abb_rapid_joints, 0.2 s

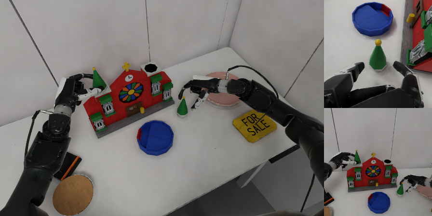R joints -35 -39 35 31 4 1 26, 555 -213 58, -16 69 -70, 97 23 1, 58, tips -11 111 179, -9 191 179, -9 118 108, -35 125 113, -59 129 105. L joints -60 35 -68 33 -58 4 6, 658 88 228, 8 -96 -27, 99 5 11, 36, tips 8 121 181, 8 180 179, 12 122 112, 39 125 116, 64 129 106. Camera 92 140 789, 53 -28 -80, -46 -89 0
T_ROB_R: MoveAbsJ [-34.6,-38.7,34.9,30.7,4.1,0.5,26.3], vmax, fine, tool0;
T_ROB_R: g_MoveTo 58.4;
T_ROB_R: Set_thumb [-10.5,110.6,179.0];
T_ROB_R: Set_index [-8.7,191.0,179.0];
T_ROB_R: Set_middle [-8.8,118.3,108.1];
T_ROB_R: Set_ring [-34.5,125.3,113.0];
T_ROB_R: Set_little [-58.8,128.8,105.5];
T_ROB_L: MoveAbsJ [-60.4,34.9,-67.6,33.5,-57.9,3.8,6.4], vmax, fine, tool0;
T_ROB_L: g_MoveTo 36.2;
T_ROB_L: Set_thumb [8.3,120.6,181.2];
T_ROB_L: Set_index [8.3,179.5,179.2];
T_ROB_L: Set_middle [11.8,121.5,112.1];
T_ROB_L: Set_ring [39.0,125.1,115.5];
T_ROB_L: Set_little [64.0,129.0,105.7];

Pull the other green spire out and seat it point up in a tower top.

T_ROB_R: g_MoveTo 58.3;
T_ROB_R: Set_thumb [-10.4,111.4,178.9];
T_ROB_R: Set_index [-8.6,190.2,179.0];
T_ROB_L: MoveAbsJ [-61.5,34.6,-67.7,34.6,-59.6,6.0,4.2], vmax, fine, tool0;
T_ROB_L: g_MoveTo 16.4;
T_ROB_L: Set_thumb [8.4,120.4,181.2];
T_ROB_L: Set_index [8.3,179.6,179.2];
